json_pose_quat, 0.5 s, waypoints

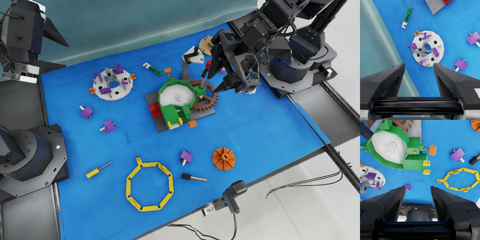R -71 -83 234, 13 34 -93, -99 7 -11, 37. L 88 243 298, 22 -54 -81, -72 47 -51, 40. Camera -331 135 646, 42 -20 -89, -39 -92 2
{"right": {"position": [-0.071, -0.083, 0.234], "rotation": [0.167, -0.679, 0.711, 0.080], "gripper": 0.037}, "left": {"position": [0.088, 0.243, 0.298], "rotation": [0.020, 0.412, -0.857, 0.307], "gripper": 0.040}}

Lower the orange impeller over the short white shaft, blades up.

{"right": {"position": [-0.210, -0.085, 0.084], "rotation": [0.007, -0.804, 0.595, 0.005], "gripper": 0.041}, "left": {"position": [0.088, 0.243, 0.299], "rotation": [0.020, 0.412, -0.858, 0.307]}}
